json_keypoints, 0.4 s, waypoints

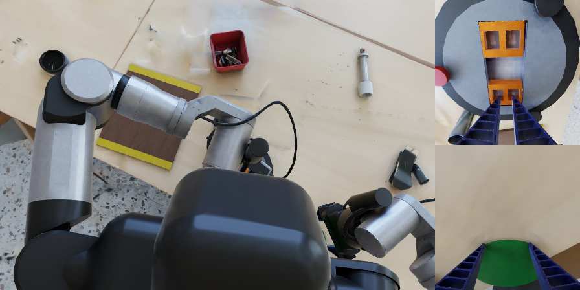R 112 -273 14, -6 11 -99, -87 -49 0, 70. L 255 7 46, 0 -1 -100, -93 37 -1, 19. Camera 92 -1 983, 21 3 -98, 14 -99 0
{"right": {"points": [119.0, -285.9, 132.8, 150.6, -250.8, 13.7, 72.6, -295.1, 13.7]}, "left": {"points": [254.4, 7.8, 166.4, 236.6, 14.4, 46.3, 273.0, -0.2, 46.5]}}

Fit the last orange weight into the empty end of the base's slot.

{"right": {"points": [119.0, -286.0, 132.8, 150.6, -250.9, 13.7, 72.7, -295.2, 13.7]}, "left": {"points": [253.0, 12.6, 211.7, 222.4, 17.5, 89.8, 293.1, -9.6, 94.5]}}
